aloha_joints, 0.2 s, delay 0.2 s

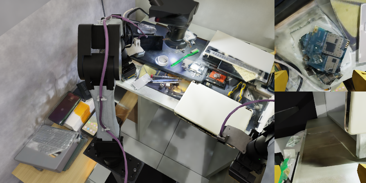R joints -12 63 49 -71 -1 -92, 170 -200 274, 9 -1 -100, 98 -16 9, 93. L joints 28 111 80 -53 8 58, 344 323 214, 16 -8 -98, -50 -86 -1, 78. Camera -118 2 868, 48 27 -83, 49 -87 0
[0.491, 1.930, 1.388, -0.927, 0.144, 1.010, 0.84, -0.208, 1.097, 0.855, -1.238, -0.013, -1.614, 1.00]

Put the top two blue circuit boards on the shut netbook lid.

[0.491, 1.928, 1.357, -0.914, 0.172, 0.990, 0.85, -0.398, 0.981, 0.822, -1.302, -0.045, -1.815, 1.00]
